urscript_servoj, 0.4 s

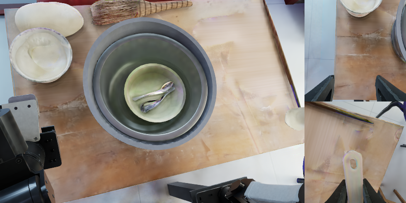R joints -50 92 87 -67 5 20, 217 -507 212, 14 -29 -95, -94 -33 -3, 15. L joints 13 69 81 -75 6 11, 260 271 283, 47 0 -88, 1 -100 1, 46. Camera 177 180 854, 19 -27 -94, -20 -95 23
servoj([-0.8712, 1.6011, 1.5122, -1.1648, 0.0835, 0.3545]) # right
rq_move(214) # right
servoj([0.2313, 1.1991, 1.4164, -1.3040, 0.1107, 0.1853]) # left
rq_move(124) # left

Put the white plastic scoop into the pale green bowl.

servoj([-0.6827, 1.5272, 1.5270, -1.3161, 0.1190, 0.5718]) # right
rq_move(255) # right
rq_move(121) # left
